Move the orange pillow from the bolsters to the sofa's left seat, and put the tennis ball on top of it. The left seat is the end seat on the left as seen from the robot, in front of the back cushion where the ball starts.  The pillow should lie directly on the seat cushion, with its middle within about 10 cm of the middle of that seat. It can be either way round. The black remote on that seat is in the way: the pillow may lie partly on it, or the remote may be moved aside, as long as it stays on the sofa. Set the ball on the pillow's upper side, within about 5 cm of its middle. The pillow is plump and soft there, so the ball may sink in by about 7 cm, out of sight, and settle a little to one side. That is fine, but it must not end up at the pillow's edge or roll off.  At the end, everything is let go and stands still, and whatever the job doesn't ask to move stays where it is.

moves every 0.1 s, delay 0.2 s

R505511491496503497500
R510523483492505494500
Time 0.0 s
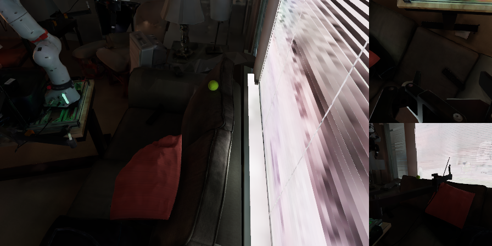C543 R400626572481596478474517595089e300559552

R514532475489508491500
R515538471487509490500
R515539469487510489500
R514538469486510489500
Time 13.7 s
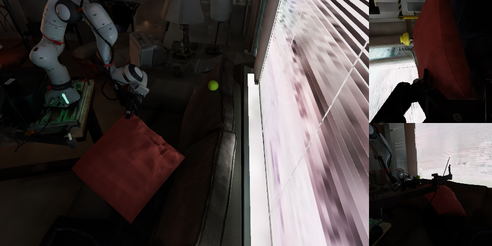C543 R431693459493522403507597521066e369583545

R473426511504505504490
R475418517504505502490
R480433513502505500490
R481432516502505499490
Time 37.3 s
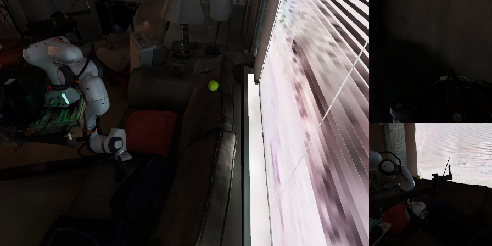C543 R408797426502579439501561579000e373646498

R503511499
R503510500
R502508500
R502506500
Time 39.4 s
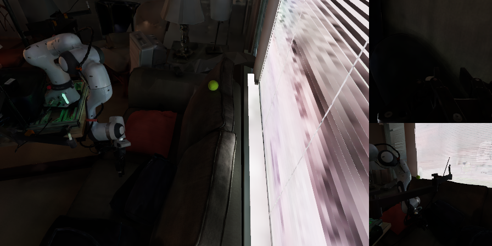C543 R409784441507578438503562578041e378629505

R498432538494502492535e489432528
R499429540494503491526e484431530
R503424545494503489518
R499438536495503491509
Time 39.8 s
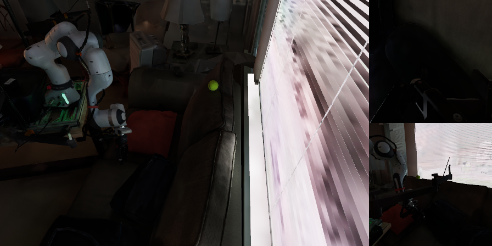C543 R414769451511574434508565575075e378614512

R500435538496503490500
R503435542497504489500
R508432547497504488500
R515430553498503487500
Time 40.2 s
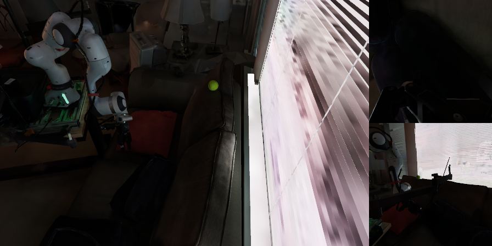C543 R419755461517572432514566574089e375600519

R518430556499503486500
R520433557501503485500
R521437556502503484500
R518446549503503486500
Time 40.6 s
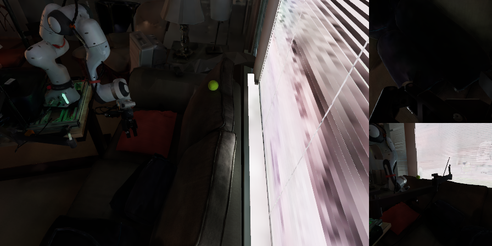C543 R429740475524570433522563574089e370589527

R514455543503503487500
R512463538503503489500
R503473528503503491500
R505476528504503491500
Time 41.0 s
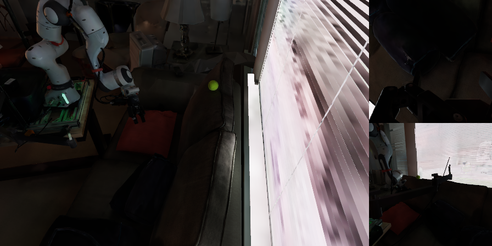C543 R440726490533569436530557577089e364581533

R508477530505502491500
R513475534506502490500
R510478529505502492500
R513477530505502491500
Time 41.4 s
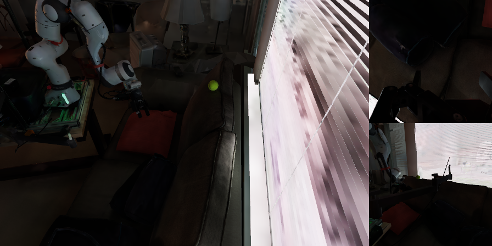C543 R446721497538569438535551579089e362578536

R515477531505501491500
R519476535506501490500
R514480529505501491500
R515479529506502491500
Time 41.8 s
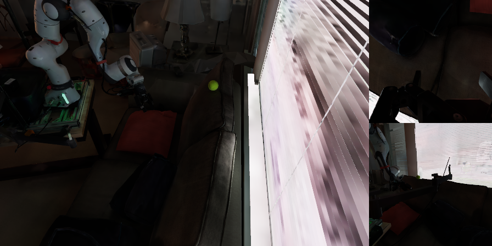C543 R453716506543569442538545581089e361577538

R516479530506502491500
R519477534507502490500
R514480528506501491500
R514480530506501491500
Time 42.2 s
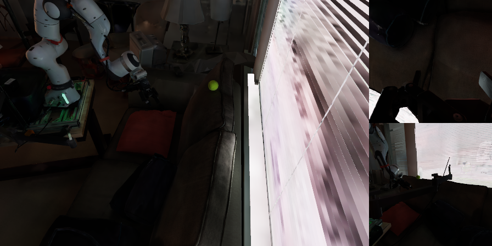C543 R461712514548569445541538583089e361576540

R516480530506501491500
R519478534507501490500
R514481528506501492500
R515481529506502492500
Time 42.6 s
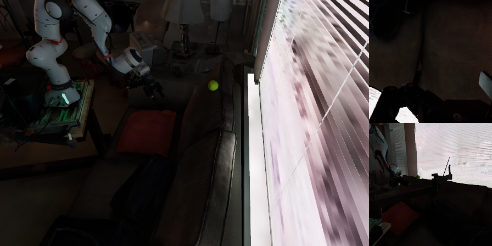C543 R468707522554567449543530585089e361576541

R516481530506502491500
R520480534507501490500
R515485528506501492500
R517486529506501492500
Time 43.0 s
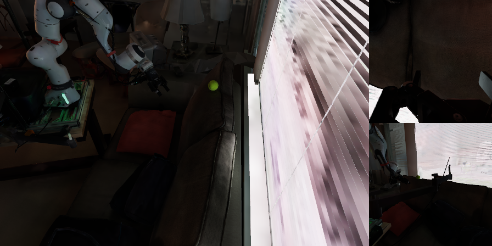C543 R476701530559566453544522587089e361576543

R520486529506501492500
R524486533507501491500
R519490527506501493500
R523492525506500493500
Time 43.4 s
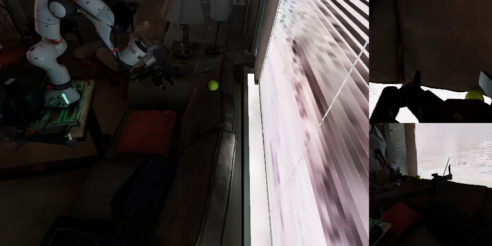C543 R483696538564563456545515588089e362576545

R527492523506500493500
R534491524506499493500
R527494521505499494500
R531495518504498495500
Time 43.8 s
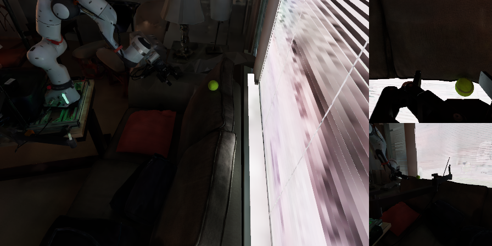C543 R492691544569560459545508589089e364578545

R535495515503497495500
R541494514503496495500
R533496512502497496500
R536497510500496497500
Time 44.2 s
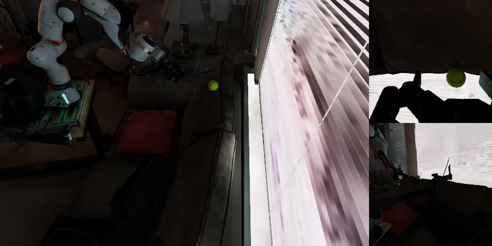C543 R502687548572558463544502590089e368582545

R539498508499495498500
R543497507499494498500
R536499507500495498500
R533501505500495499500
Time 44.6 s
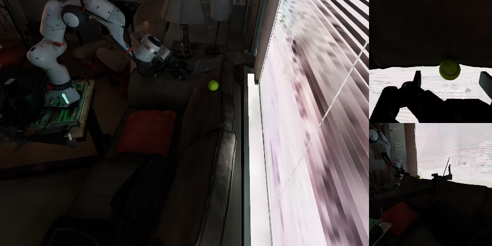C543 R513684548576556465542500591089e372587544

R528503505500496499500
R525502504500496500500
R521502504500496500500
R518502505500497500500
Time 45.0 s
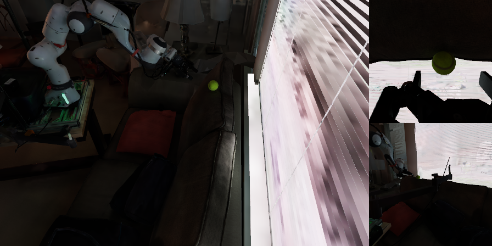C543 R523683548578554468538500592089e377593543

R514503505
R512503506499497500500
R510503507
R509503508
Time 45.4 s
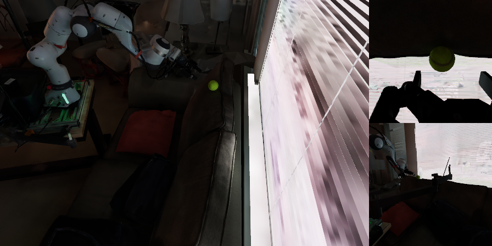C543 R528682547579553469537500593089e380597542

R509503508
R506504508
R503504509
R501505509
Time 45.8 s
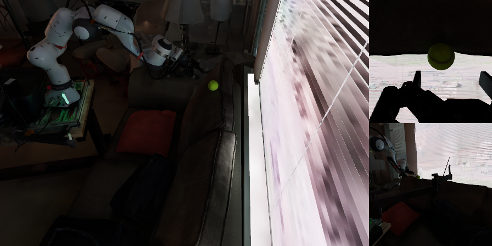C543 R531681547579553469536500593089e381599542

R499505509
R498505509
R498505509
R498504508
